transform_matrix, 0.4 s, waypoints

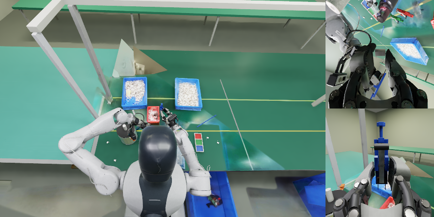R 507 -32 447, 70 59 39, 65 -76 0, 24. L 392 76 387, 4 -68 -73, 66 57 -49, 15. Camera -108 -20 1408, 55 -1 -84, 2 -100 2
right matrix: -0.301 0.647 0.701 0.507 -0.254 -0.763 0.595 -0.032 0.919 0.001 0.393 0.447; gripper: 0.024
left matrix: -0.752 0.658 0.043 0.392 0.459 0.568 -0.683 0.076 -0.474 -0.494 -0.729 0.387; gripper: 0.015

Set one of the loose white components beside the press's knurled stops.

right gripper: 0.000
left matrix: -0.168 0.980 -0.103 0.315 0.924 0.120 -0.362 0.002 -0.343 -0.156 -0.926 0.382; gripper: 0.000
